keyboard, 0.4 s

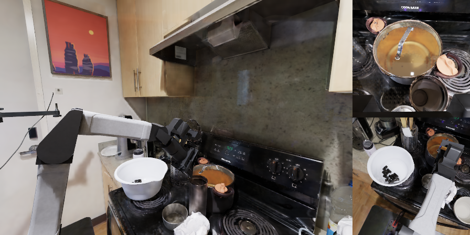R 42 317 554, 53 70 48, 66 1 -75, 36. Camera 530, 0 14 99, 100 1 0

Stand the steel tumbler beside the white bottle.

> d13 f23 w10 x1
